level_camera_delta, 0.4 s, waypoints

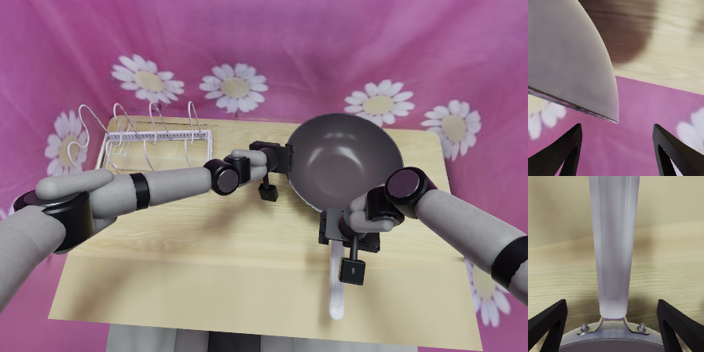R 172 680 177, -1 100 -8, -99 0 17, 71. L 50 712 430, 44 63 65, -90 31 30, 57. Camera 820, 0 90 45, 100 0 0

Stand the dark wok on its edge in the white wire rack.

R500526498499502500492 L514521516500501500493
